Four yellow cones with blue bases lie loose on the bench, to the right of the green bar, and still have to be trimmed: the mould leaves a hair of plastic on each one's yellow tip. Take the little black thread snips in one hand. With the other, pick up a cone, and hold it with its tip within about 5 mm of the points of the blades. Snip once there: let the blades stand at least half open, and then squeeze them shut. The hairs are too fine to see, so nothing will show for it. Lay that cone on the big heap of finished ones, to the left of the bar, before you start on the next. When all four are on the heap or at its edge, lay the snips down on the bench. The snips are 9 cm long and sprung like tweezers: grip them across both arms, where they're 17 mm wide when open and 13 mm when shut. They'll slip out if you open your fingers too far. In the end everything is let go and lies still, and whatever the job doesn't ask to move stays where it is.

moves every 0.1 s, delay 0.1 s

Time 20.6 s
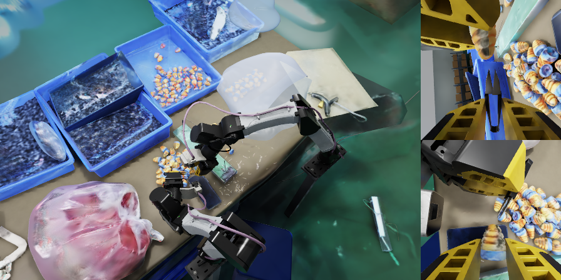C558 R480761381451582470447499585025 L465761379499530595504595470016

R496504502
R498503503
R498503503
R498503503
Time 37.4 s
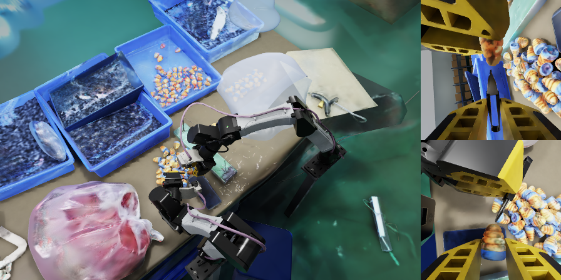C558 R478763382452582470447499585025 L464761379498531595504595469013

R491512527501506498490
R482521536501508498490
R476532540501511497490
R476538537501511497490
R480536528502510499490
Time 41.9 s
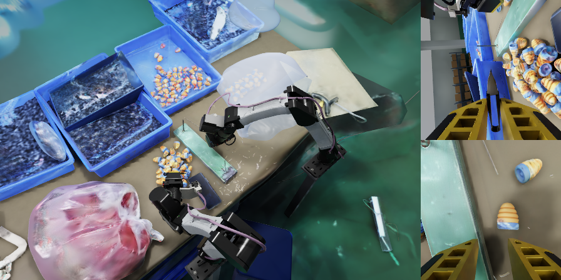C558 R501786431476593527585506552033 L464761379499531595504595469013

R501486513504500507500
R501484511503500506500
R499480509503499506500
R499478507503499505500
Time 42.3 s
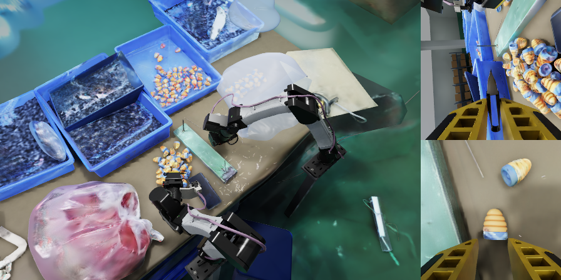C558 R503789434475593528586508550033 L464761379499531595504595469013

R499477505503498504500
R499478503503498504500
R500478503503498503500
R500479503503499503500
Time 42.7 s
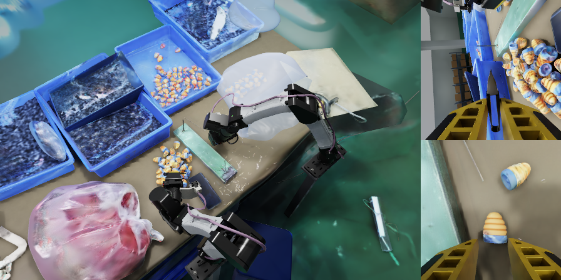C558 R503789435474592528586509551033 L464761379499531595504595469013

R500480503503499503500
R501488503
R502497502
R503503501
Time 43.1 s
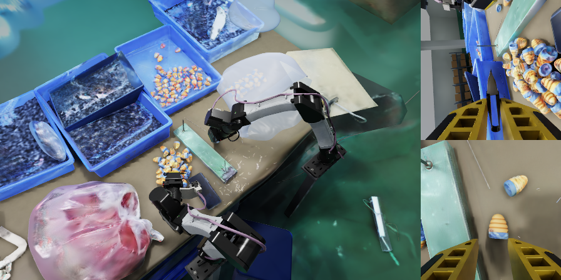C558 R502782435469590530585512552033 L464761379499531595504595469013

R503505500
R502504500
R502504500
R501504499
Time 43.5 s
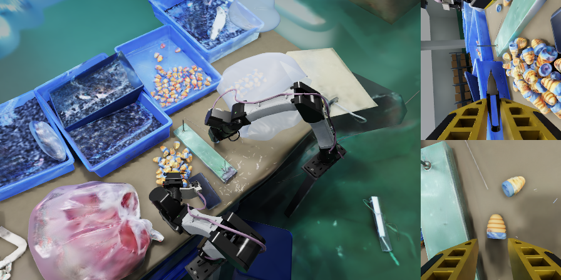C558 R503783436470590531585510552033 L464761379499531595504595469013

R501504499
R500503500
R500503500
R500503500
R500503500
R500503500
R500503500
R500503500
R500503500
R500503500
R500503500
R500502500
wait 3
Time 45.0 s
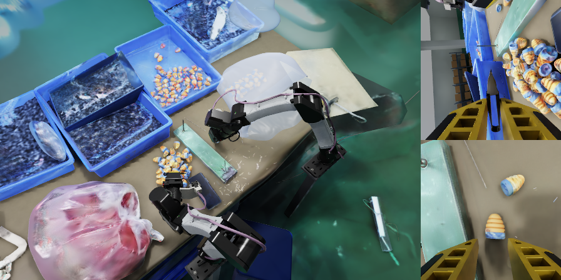C558 R503783436471591531585510552033 L464761379499531595504595469013

R499503500500499500513 L500499500500500500504
R499507501500499500513
R498514502500497500507
R497520503500496500500
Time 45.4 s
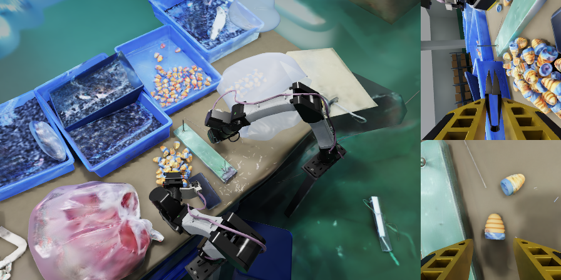C558 R503785436471591531585509552045 L464761379499531595504595469016

R496520503499496501500
R494518502499497502500
R493512500499498503500
R492508499499498503500
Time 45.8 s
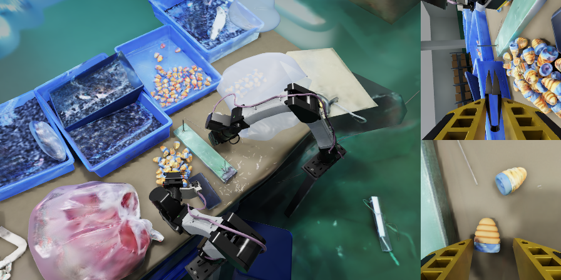C558 R504792437472591531584508553045 L464761379499531595504595469016

R493504498499498503500
R494502498499498502500
R496501498
R496501498
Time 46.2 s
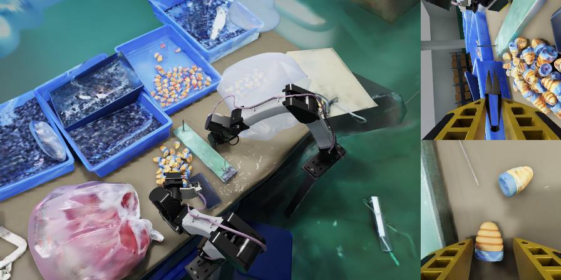C558 R503793437471591531584509554045 L465761379499531595504595469016

R497500498
R497500498
R497500497
R497500498
R498499498
R498499498
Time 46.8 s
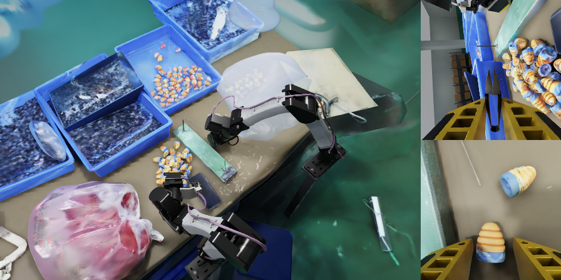C558 R503794437470591530583509555045 L465761379499531595505595469016

hold
hold
hold
R499499500500500501477
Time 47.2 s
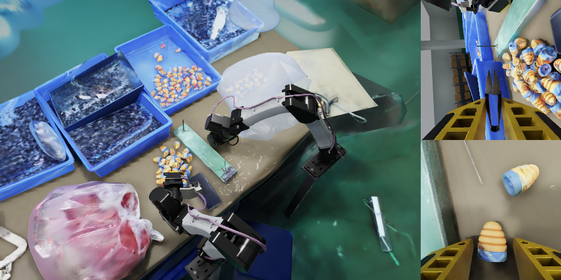C558 R502794437470591529583510555045 L465761379499531595505595469016

R499499500500500501477
R499499500500500500487
R500500500500500500493
R499494496500495499493
